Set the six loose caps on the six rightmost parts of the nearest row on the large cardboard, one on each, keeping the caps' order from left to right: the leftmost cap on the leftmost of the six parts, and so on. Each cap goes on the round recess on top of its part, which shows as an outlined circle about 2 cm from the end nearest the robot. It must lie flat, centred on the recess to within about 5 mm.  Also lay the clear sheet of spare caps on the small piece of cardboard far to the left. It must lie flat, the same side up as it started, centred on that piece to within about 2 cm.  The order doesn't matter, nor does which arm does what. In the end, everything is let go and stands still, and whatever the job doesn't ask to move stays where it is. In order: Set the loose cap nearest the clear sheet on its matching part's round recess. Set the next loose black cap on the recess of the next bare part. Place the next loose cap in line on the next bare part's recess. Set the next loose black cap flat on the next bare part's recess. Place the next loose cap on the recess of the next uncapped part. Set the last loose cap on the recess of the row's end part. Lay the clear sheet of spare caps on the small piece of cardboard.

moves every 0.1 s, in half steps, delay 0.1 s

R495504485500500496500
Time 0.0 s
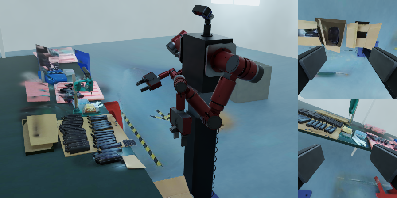C520 R480682805412537469458472586078e605651850 L539683593502600499465501594078e581661608

R490510469499500491500
R478514439499500487500
R469520416499502480500e384574519
R463518399497500480500e359582495
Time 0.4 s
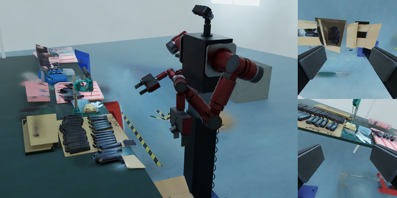C520 R477686797416546471457477587078e595659850 L539683593502600499465501594078e581661608

R459518391497498480500
R458518389497500480500
R456516388496500477500e371548412
R458518389496500475500e367530415
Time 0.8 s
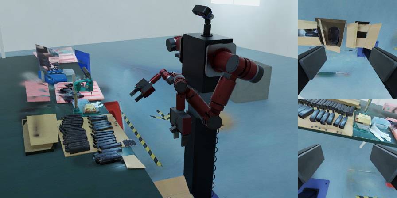C520 R469693774427561471454487588078e568673838 L539683593502600499465501594078e581661608

R455516392497502480500
R461516398495502479500
R466516407497502480500e417490420
R476508433499502487500e435488450
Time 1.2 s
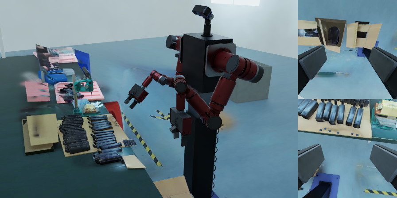C520 R462699753439574471454497589078e546677820 L539683593502600499465501594078e581661608

R480500461498500493500
R490500481
R498498495
hold
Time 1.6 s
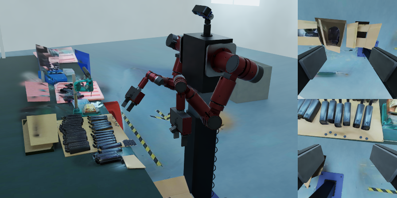C520 R459700745443577471454500589078e538675813 L539683593502600499465501594078e581661608

hold
R495504485499498502484
R491508473499498502484
R481512453499496504479
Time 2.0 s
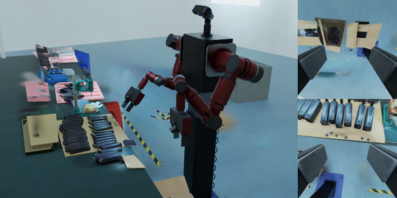C520 R458701743443576470454500589066e537674812 L539683593502600499465501594078e581661608

R472516432495492507483
R468520420495492507478
R464524412497492508482
R468526420498494506481
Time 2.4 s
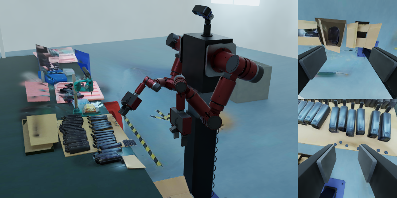C520 R452705728441572465449501586035e533672806 L539683593502600499465501594078e581661608

R473530435499496504484
R482524455499498502494
R490518475
R496508488
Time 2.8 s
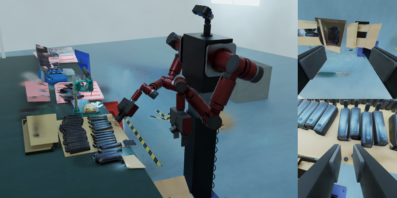C520 R447711716440571462447500585019e528668798 L539683593502600499465501594078e581661608

hold
hold
hold
R502508501
R503518503
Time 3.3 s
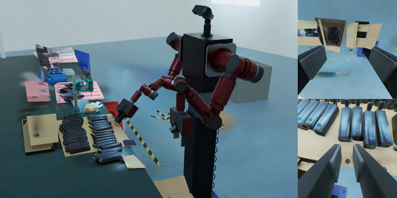C520 R446712715440571462447500585018e528667797 L539683593502600499465501594078e581661608

R502524505
R501524503
R499516502
R500510500
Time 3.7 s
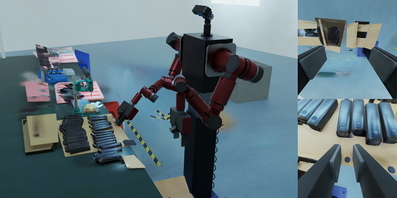C520 R447716715440571462447500585018e528668797 L539683593502600499465501594078e581661608

R500506500
hold
R500500500500500500490
R500500500500500500490
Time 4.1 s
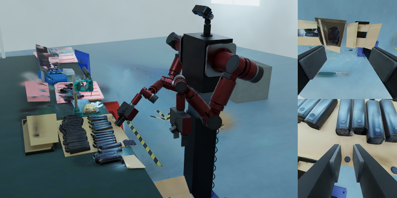C520 R447717715440571462447500585014e528668797 L539683593502600499465501594078e581661608

R500498500
R500494500
R498476499
R496460499
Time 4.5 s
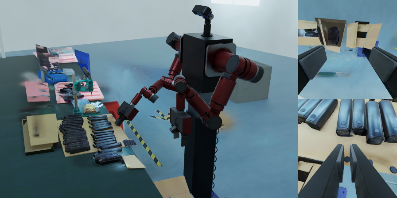C520 R447716715440571462447500585009e528667797 L539683593502600499465501594078e581661608

R469466474
R443476451
R450480458
R464488470
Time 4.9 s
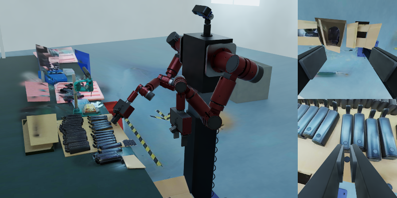C520 R439710709440571462447501585009e522662791 L539683593502600499465501594078e581661608

R482496485
R497496497
hold
hold
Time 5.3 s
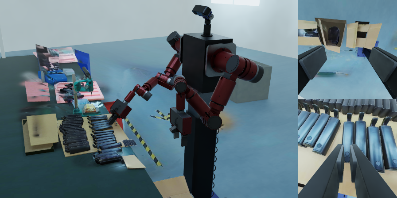C520 R436709706440571462447500585009e519658787 L539683593502600499465501594078e581661608

hold
R491502495
R485506490
R488506491
R492510493
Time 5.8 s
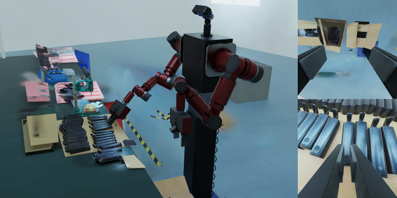C520 R434710705440571462447500585009e518657786 L539683593502600499465501594078e581661608

R495508496
R498504499
R500502500500500500508
R501500498500500500508
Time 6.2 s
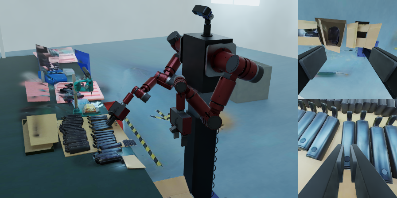C520 R433712705440571462447500585011e518656785 L539683593502600499465501594078e581661608

R508488507
R513476516
R529492543
R542508565
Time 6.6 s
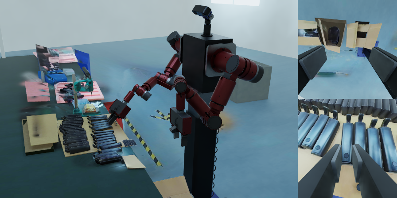C520 R436709707440571462447500585016e519659788 L539683593502600499465501594078e581661608

R536518558
R524516539
R512508519
R504504506
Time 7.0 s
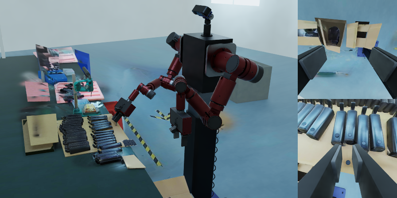C520 R442711717440571462447500585016e525667798 L539683593502600499465501594078e581661608

hold
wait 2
R500510500
R502522501
R501524503
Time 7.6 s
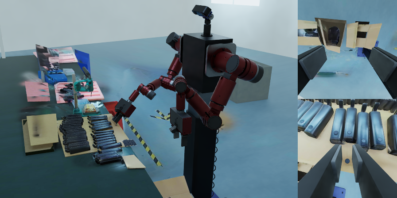C520 R442713718440571462447500585016e526667799 L539683593502600499465501594078e581661608

R501524503
R500516500
R500510500
R500504500
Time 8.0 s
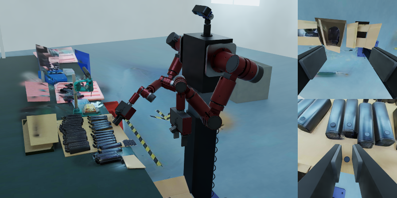C520 R442717718440571462447500585016e526667799 L539683593502600499465501594078e581661608

hold
R500500500500500500492
R500500500500500500492
R500498500
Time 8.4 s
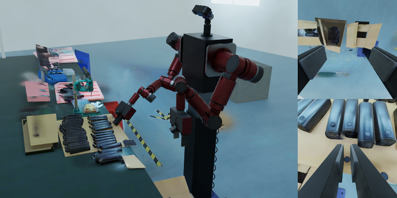C520 R442717718440571462447500585009e526667799 L539683593502600499465501594078e581661608

R500494500
R500478500
R500462500
R470464484
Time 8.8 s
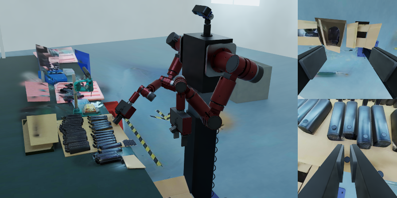C520 R443714718440571463447500585009e525667798 L539683593502600499465501594078e581661608

R439474469
R445482471
R459490478
R480496490
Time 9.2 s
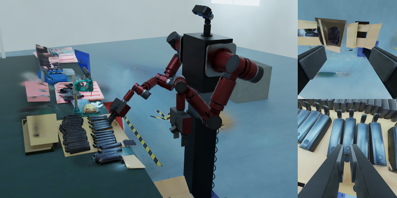C520 R433710713440571462447500585009e519662793 L539683593502600499465501594078e581661608

R494496498
hold
hold
R494500493
R485502488
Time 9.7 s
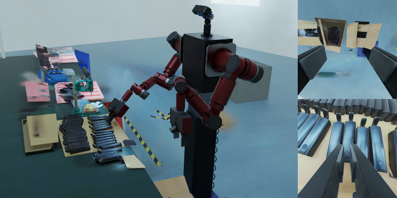C520 R431710712440571462447500585009e517659791 L539683593502600499465501594078e581661608

R486506491
R491510495
R497508497
R499506497
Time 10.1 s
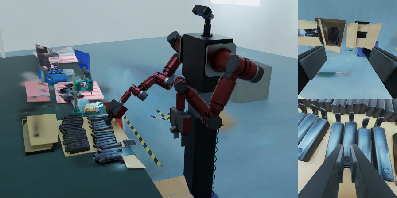C520 R429712711440571462447500585009e516657789 L539683593502600499465501594078e581661608

R498502499500500500508
R500500500500500500508
R503488503
R508478507
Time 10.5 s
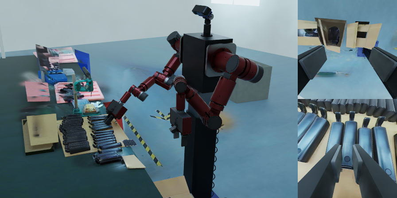C520 R429711711440571462447500585016e516658789 L539683593502600499465501594078e581661608

R528488528
R545500545
R551512551
R551514551
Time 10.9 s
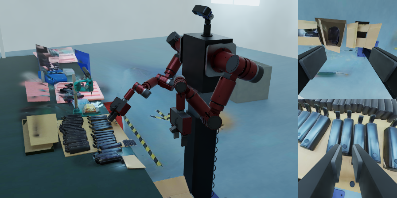C520 R436709717440570462447500585016e520664796 L539683593502600499465501594078e581661608

R537512537
R523510524
R511506510
R503504503
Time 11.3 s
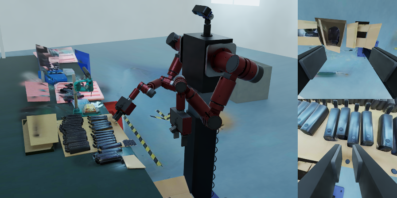C520 R443711724440571462447500585016e527669804 L539683593502600499465501594078e581661608

hold
hold
R500510500
R500522500
R500524500
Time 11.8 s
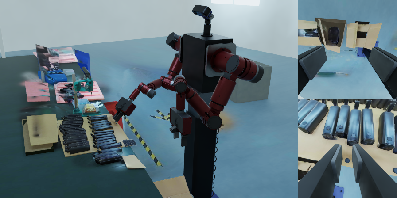C520 R443713724440571462447500585016e527670804 L539683593502600499465501594078e581661608

R500522500
R502516501
R502512501
R500506500
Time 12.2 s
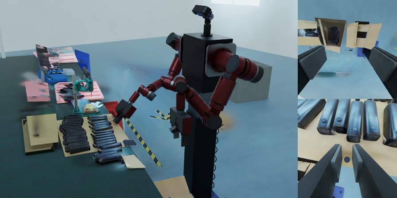C520 R443717724440571462447500585016e528670804 L539683593502600499465501594078e581661608

hold
R500500500500500500492
R500500500500500500492
R500496500
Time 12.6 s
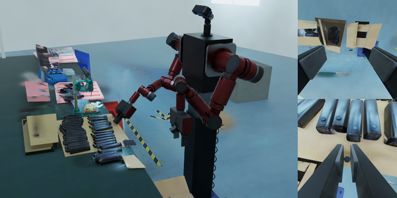C520 R443717724440571462447500585009e528670804 L539683593502600499465501594078e581661608

R500494500
R498480499
R498466499
R470466493
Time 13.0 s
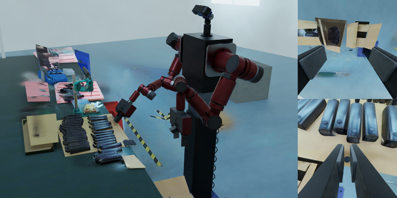C520 R443714724440571462447500585009e527669803 L539683593502600499465501594078e581661608

R445470488
R448480489
R460492492
R480496497
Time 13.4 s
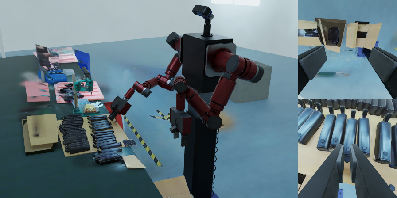C520 R434710722440571462447501585009e521666801 L539683593502600499465501594078e581661608

R496496499
hold
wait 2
R491502495
R485504488
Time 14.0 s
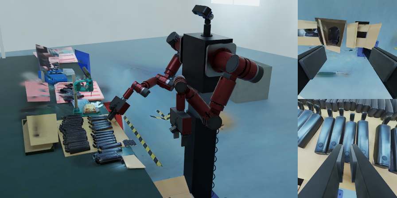C520 R432710722440571462447500585009e519664800 L539683593502600499465501594078e581661608

R487508489
R492512493
R496508499
R498504499
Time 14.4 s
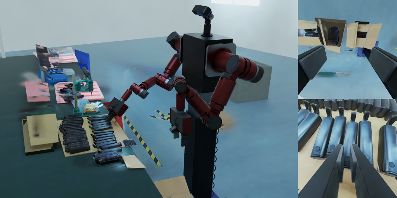C520 R430712720440571462447500585009e518663798 L539683593502600499465501594078e581661608

R498502499502500501508
R500500500502500501508
R508488507
R515476516
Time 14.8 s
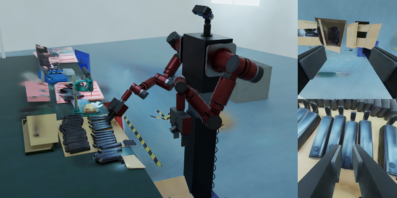C520 R430711720440571463447499585016e518663798 L539683593502600499465501594078e581661608

R533490544
R552508568
R544516559
R528516540
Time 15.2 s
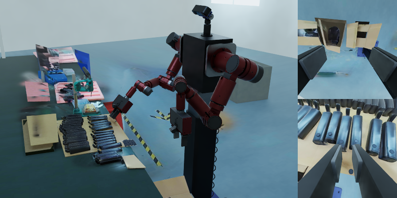C520 R438710730440571463447500585016e524669807 L539683593502600499465501594078e581661608

R512508519
R504504506
hold
hold
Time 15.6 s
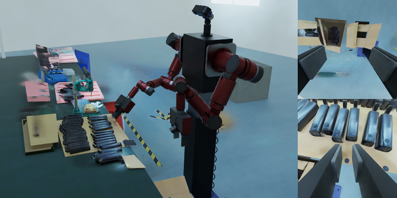C520 R440711733440571463447500585016e527671810 L539683593502600499465501594078e581661608

hold
R500510500
R500522500
R502524501
R502522501
R500518500
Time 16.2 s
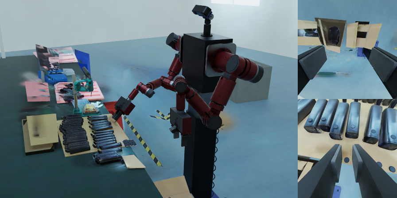C520 R440715733440571463447499585016e528671811 L539683593502600499465501594078e581661608

R500512500
R500506500
hold
R502500501498500499492
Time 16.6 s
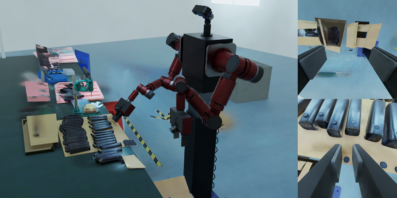C520 R440717733440571463447499585016e528671811 L539683593502600499465501594078e581661608

R502500501498500499492
R500498500
R500494500
R498476499
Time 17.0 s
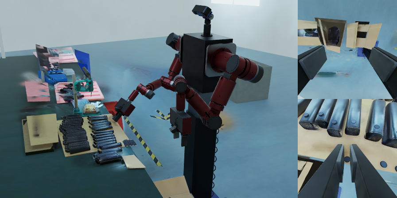C520 R440717733440571462447500585009e528671811 L539683593502600499465501594078e581661608

R496460499
R461464485
R426474475
R436480478
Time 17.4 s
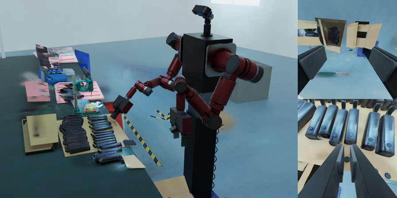C520 R435711732441571462447500585009e523669809 L539683593502600499465501594078e581661608

R454490485
R477496492
R494496498
hold
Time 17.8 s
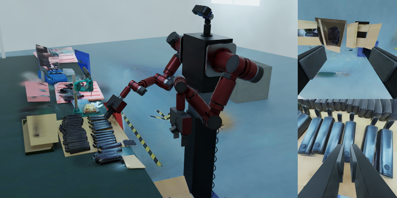C520 R427710729440571462447500585008e516665804 L539683593502600499465501594078e581661608

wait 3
R494502493
R485506488
R487508489
R492510493
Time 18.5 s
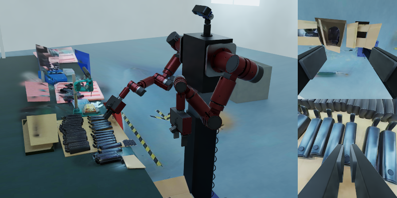C520 R425710728440571462447500585008e515664803 L539683593502600499465501594078e581661608

R495508496
R498504499
R500502500500500500509
R500502500500500500509
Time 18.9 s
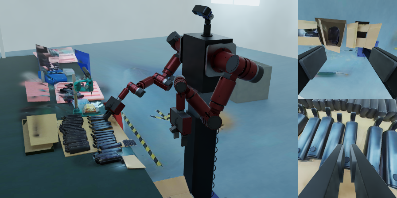C520 R424712727440571462447500585011e515663802 L539683593502600499465501594078e581661608

R504488506
R508476512
R520488539500494500500
R533502568500488500500e510526589
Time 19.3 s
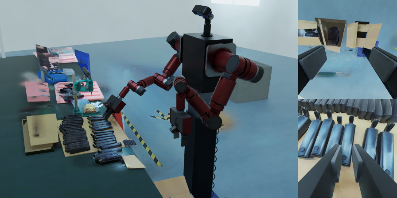C520 R426709729441571461446500584016e516664806 L539683593502600499465501594078e581661608

R534512581501490498500e511522602
R531514584502492501500
R523510558
R516510538
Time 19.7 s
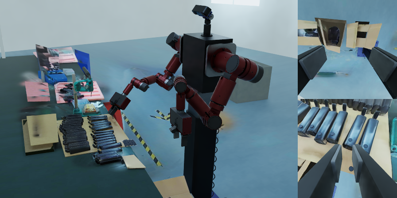C520 R433710744443570457440500580016e519669823 L539683593502600499465501594078e581661608

R506506517e491494531
R500504504e484490520
R496500505
hold
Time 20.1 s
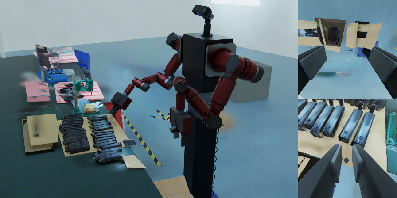C520 R434711748444571457440500580016e519669828 L539683593502600499465501594078e581661608

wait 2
R501510498
R503522497
R503524497
R503524499e492494505
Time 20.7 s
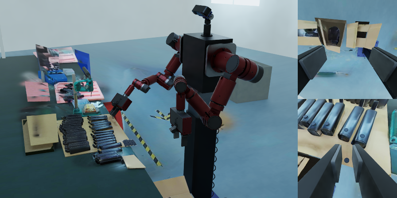C520 R434714747443570457440500580016e520669828 L539683593502600499465501594078e581661608

R500516500e488492510
R498510506
R499506502
hold
